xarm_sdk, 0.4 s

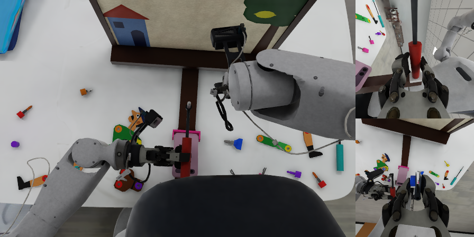R 396 -91 339, 26 5 -96, 16 -99 -1, 26. L 235 10 250, -3 -99 13, 0 13 99, 25. Camera 193 31 1072, 17 0 -99, 1 -100 0
right.set_servo_cartesian([396.4, -91.3, 338.7, -179.2, -15.3, 9.0])
right.set_gripper_position(186)
left.set_servo_cartesian([235.0, 10.2, 250.1, 82.4, 0.0, -1.5])
left.set_gripper_position(179)

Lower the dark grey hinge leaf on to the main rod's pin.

right.set_servo_cartesian([398.5, -31.4, 339.2, -180.2, -15.5, 9.2])
right.set_gripper_position(0)
left.set_gripper_position(0)
